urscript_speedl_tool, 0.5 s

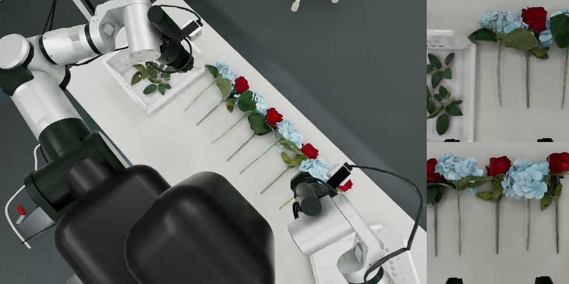R 267 677 -3, 25 93 28, 68 3 -73, 49. L -98 682 388, 26 94 22, 68 -1 -74, 50. Camera 1056, 0 98 18, 100 0 0

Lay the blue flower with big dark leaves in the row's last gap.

speedl(in_tool([0.000, 0.000, 0.000, 0.00, 0.00, 0.00]), a=5) # right
rq_move(109) # right
speedl(in_tool([0.001, -0.003, -0.005, 0.00, 0.00, 0.00]), a=5) # left
rq_move(109) # left
